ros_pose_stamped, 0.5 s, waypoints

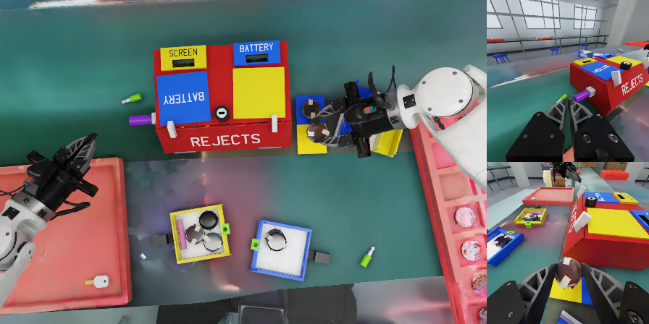R 437 -118 91, -14 77 -62, 98 17 0, 40. L 414 347 127, 80 -45 -41, -49 -87 0, 0. Camera 301 -1 868, 9 5 -99, 0 -100 -5
right_pose: {position: {x: 0.4367, y: -0.1180, z: 0.0908}, orientation: {x: -0.579, y: -0.688, z: -0.280, w: 0.336}}
right_gripper: {position: 0.0400}
left_pose: {position: {x: 0.4144, y: 0.3473, z: 0.1274}, orientation: {x: 0.811, y: -0.212, z: 0.527, w: 0.139}}
left_gripper: {position: 0.0000}

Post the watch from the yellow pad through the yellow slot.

right_pose: {position: {x: 0.4619, y: -0.0620, z: 0.1687}, orientation: {x: -0.441, y: -0.821, z: -0.263, w: 0.250}}
right_gripper: {position: 0.0251}
left_pose: {position: {x: 0.4146, y: 0.3471, z: 0.1275}, orientation: {x: 0.812, y: -0.212, z: 0.526, w: 0.139}}
